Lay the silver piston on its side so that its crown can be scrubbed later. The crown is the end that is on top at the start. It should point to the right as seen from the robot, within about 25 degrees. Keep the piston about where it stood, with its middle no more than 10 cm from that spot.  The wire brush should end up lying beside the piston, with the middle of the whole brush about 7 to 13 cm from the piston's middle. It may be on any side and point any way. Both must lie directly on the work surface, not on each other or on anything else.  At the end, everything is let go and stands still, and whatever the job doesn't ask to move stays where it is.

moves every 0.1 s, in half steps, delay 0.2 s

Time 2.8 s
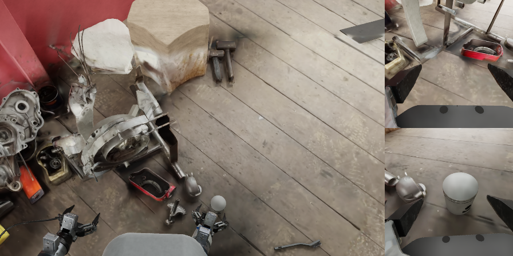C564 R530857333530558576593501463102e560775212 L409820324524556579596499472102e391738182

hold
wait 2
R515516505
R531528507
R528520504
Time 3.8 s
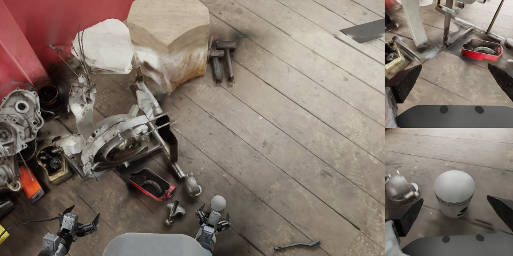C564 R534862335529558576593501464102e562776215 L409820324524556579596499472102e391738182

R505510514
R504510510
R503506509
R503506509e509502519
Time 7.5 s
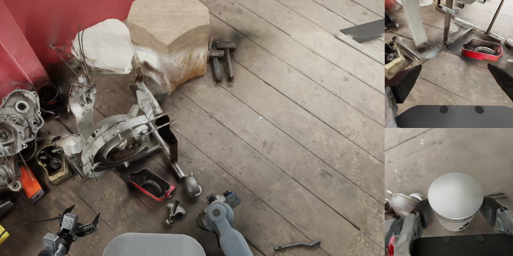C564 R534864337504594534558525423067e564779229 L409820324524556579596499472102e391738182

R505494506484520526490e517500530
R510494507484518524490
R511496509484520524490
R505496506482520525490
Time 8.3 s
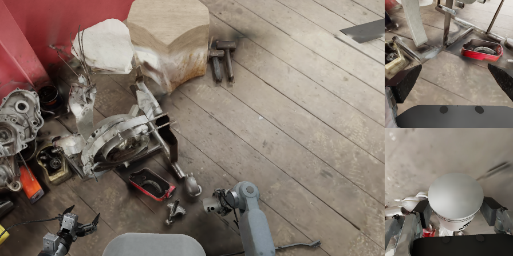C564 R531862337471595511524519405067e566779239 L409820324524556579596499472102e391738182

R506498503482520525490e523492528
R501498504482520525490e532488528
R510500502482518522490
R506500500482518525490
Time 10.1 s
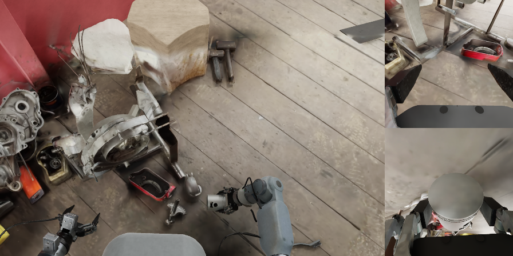C564 R532863337443582502497501400067e573777248 L409820324524556579596499472102e391738182

R496520501e512494513
R502520496
R502516496
R501514499
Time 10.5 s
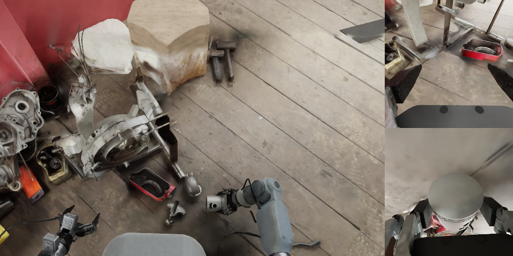C564 R531867337443582502497501400067e574776250 L409820324524556579596499472102e391738182

R500512500
R497512500
R496512498
R497510497
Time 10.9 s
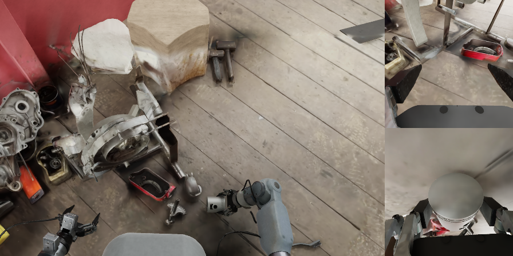C564 R532869337443582502497501400067e574776250 L409820324524556579596499472102e391738182

R499506499497500500536
R497504500497500500536
R496502498500500500530
R496504493499500501512
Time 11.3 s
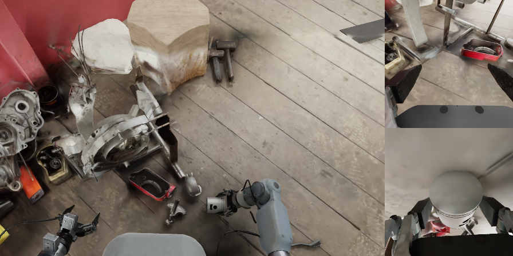C564 R532870337443582502497500400080e574776251 L409820324524556579596499472102e391738182

R499506493
R499504496
hold
hold
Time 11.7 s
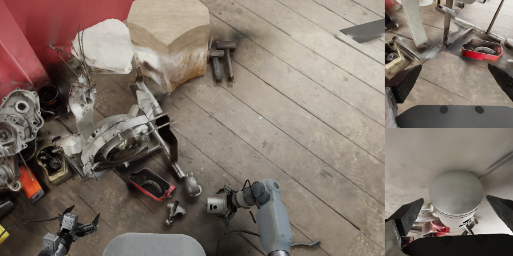C564 R532871337443582502497500400101e574776251 L409820324524556579596499472102e391738182

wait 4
R517476501
R533454500
R561432498
R574422491
R578450484502498490494
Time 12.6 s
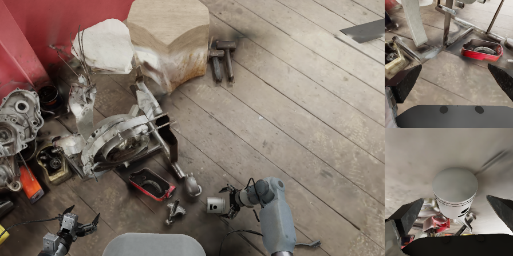C564 R536864336442581501497499400101e576775250 L409820324524556579596499472102e391738182

R571480477502496484494
R565492467502494484495
R543496479502496490500e536478480
R542504477500498492493e537476481
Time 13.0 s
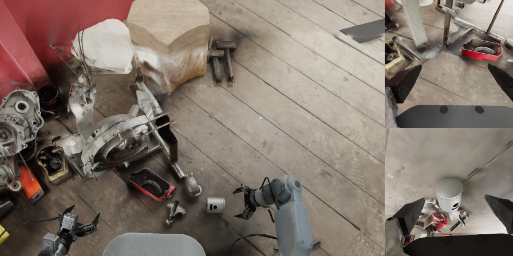C564 R550856333448585501499500400096e585771245 L409820324524556579596499472102e391738182

R553510466500496486493
R566514460501496483495
R542508474500496492500
R543506476500496492493
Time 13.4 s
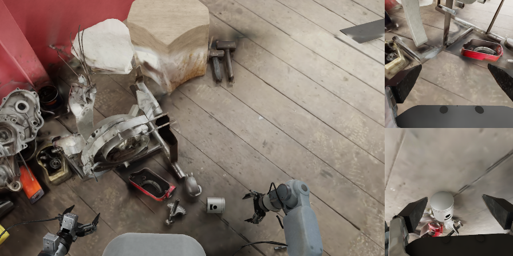C564 R561856328455589500502501400089e592767240 L409820324524556579596499472102e391738182

R556510469500496486493
R566512462501496483495
R542506474502496490500e530472483
R543506476502496490493e532470484
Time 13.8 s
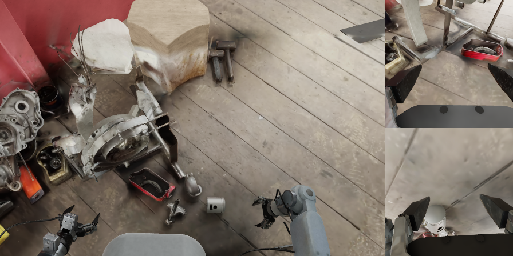C564 R571858322463593500504501400082e596763236 L409820324524556579596499472102e391738182

R556510466500496486493
R563514459499496484495
R542508474499496490500
R543506476502496490493
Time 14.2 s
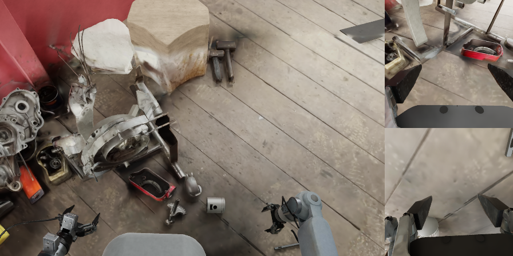C564 R582860317472596500507502400076e601758232 L409820324524556579596499472102e391738182

R556508469502496487493
R566510460499496484495
R542506474499496490500
R542506474502496490493
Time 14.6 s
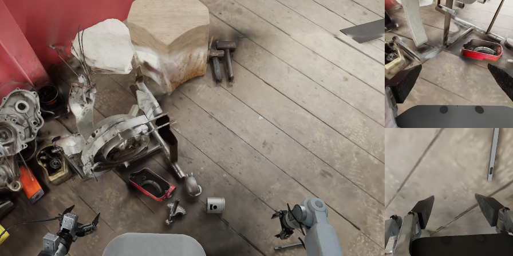C564 R593862311480598499510501400069e604754228 L409820324524556579596499472102e391738182

R556510472502496487493
R563510462500496486495
R543508473499496490500e516476488
R535506476497496491493
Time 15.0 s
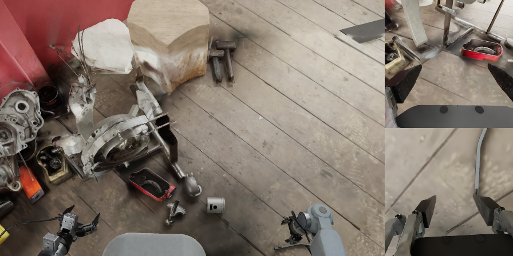C564 R603863306488599500513502401062e607750224 L409820324524556579596499472102e391738182

R535506481500498492493
R535506478500498492495
R529506481500498494500
R523504487500498494500
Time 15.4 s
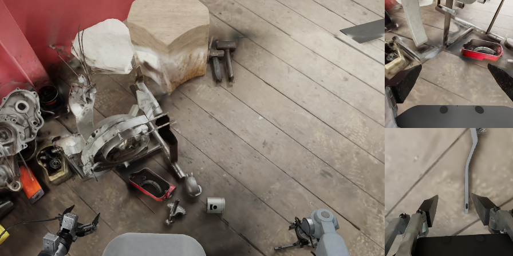C564 R610864302495600500515501401056e609747222 L409820324524556579596499472102e391738182

R519502488
R516502491
R514502492500500497500
R513502493
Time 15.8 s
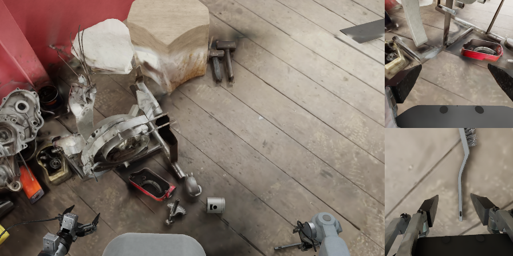C564 R614865300498600500516500401055e610745221 L409820324524556579596499472102e391738182

R510500493500500497500
R513500493
R511502495500498497500
R507500496
